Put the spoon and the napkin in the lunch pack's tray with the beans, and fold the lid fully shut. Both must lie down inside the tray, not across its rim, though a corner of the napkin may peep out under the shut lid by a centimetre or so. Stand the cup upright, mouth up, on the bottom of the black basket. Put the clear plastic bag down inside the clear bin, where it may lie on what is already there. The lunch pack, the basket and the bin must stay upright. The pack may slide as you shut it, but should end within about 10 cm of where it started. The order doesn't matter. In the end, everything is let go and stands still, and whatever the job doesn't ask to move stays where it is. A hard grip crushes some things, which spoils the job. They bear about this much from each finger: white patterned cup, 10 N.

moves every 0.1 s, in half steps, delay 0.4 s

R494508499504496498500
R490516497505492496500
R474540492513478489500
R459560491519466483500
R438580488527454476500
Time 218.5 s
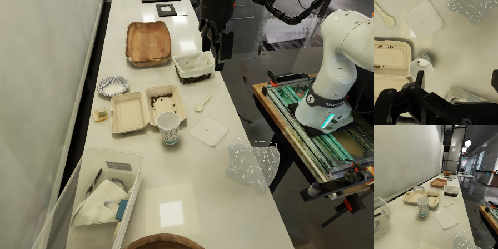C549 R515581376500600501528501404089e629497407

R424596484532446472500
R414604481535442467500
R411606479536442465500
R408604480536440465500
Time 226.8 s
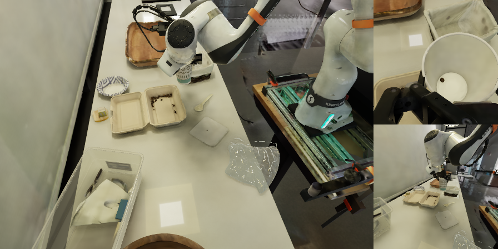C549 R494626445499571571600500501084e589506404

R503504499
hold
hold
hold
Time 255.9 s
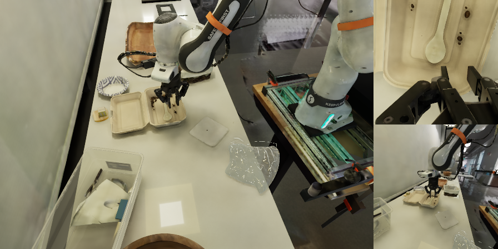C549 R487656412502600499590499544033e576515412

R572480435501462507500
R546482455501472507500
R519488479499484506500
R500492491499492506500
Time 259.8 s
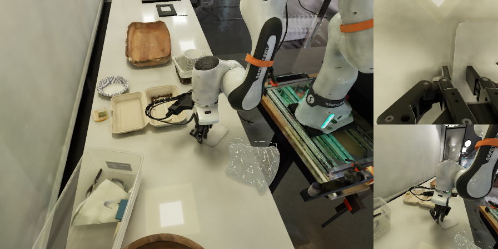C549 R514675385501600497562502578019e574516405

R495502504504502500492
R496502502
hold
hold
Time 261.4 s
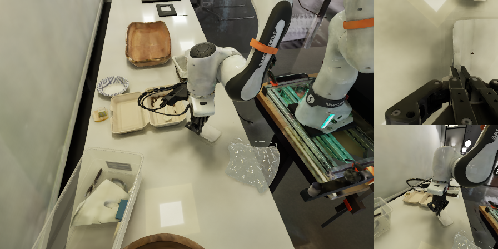C549 R509658385500600501565499576009e586508404

R530426503496496500492
R530460501496496500492
R528482500495496497492
R527494497495494497492
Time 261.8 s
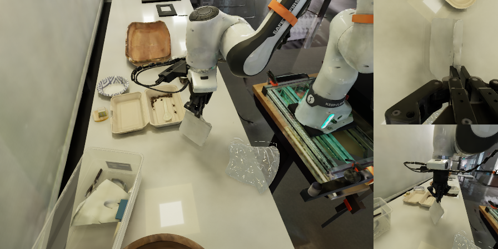C549 R509638385500600502565499576009e600501403

R523498497495494497492
R521496496494496499492
R521496496494496499492
R517494498496496500492
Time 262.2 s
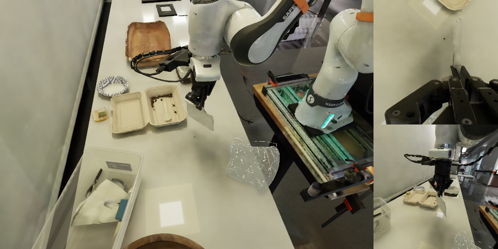C549 R510631386499600502565499576009e607499402

R512494500
R506494501
R503496499
hold
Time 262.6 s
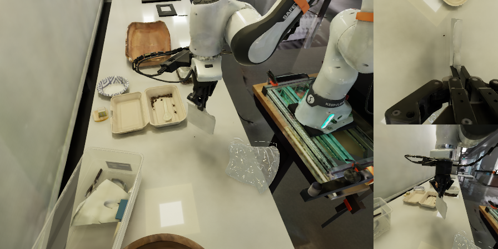C549 R512631386500600500564500577009e608499402

hold
hold
hold
hold
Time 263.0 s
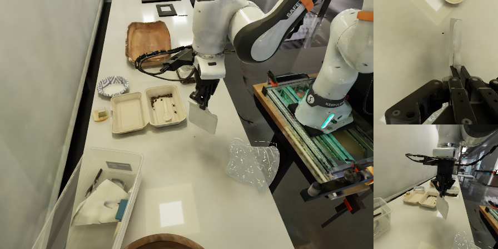C549 R513630386500600500563500578009e610499402

hold
hold
hold
hold
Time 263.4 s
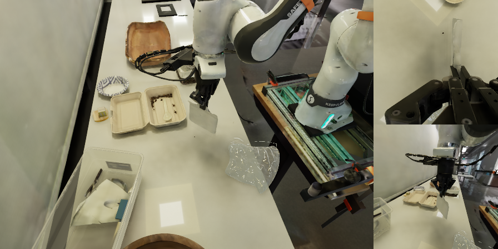C549 R513630386500600500563500578009e610499402

hold
hold
hold
hold
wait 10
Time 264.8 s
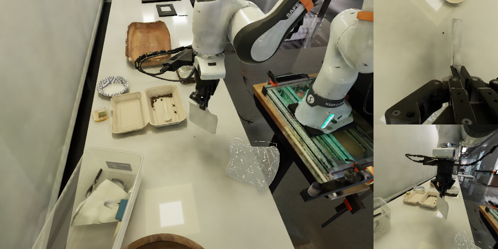C549 R513631386500600500563500578009e610499402

R494500510500504500492
R489500519500508500492
R473500544500518500492
R456500565500528500492
R438500589501538498492
R426500605501544498492
R419502615502548497492
R417504618504548498492
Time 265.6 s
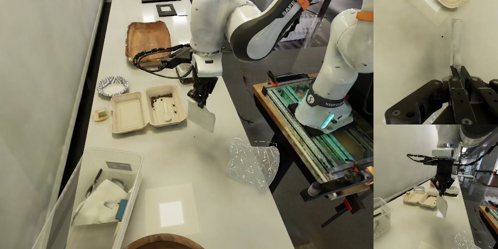C549 R510630389499600499566501575009e608499402

R415504617504548498492
R414504614504548498492
R414506614505550496492
R414510614505552496492
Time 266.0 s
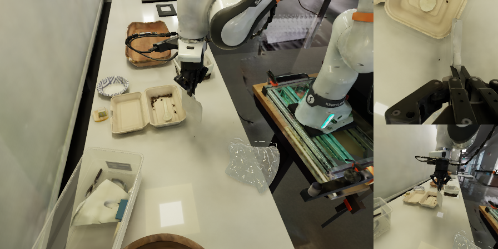C549 R499629406499600498583502556009e601501407

R434542584505538496492
R452574556504522498492
R468598523505510496492
R469608505505504499492
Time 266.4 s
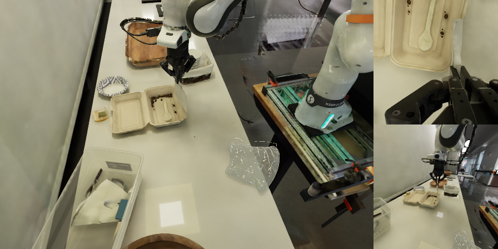C549 R487629424499600497594502533009e591505412

R455602498506502501492
R444596493507502504492
R430588490507500504492
R424584489507500504492
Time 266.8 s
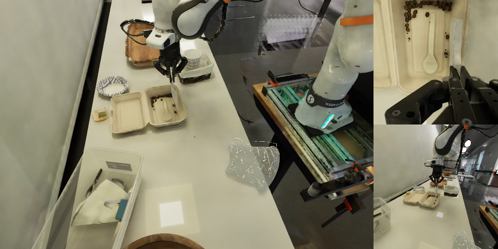C549 R483641430502600497597499524009e581512416

R421580489507500504492
R422580492507500504492
R433570496507500504492
R443562500507500504492
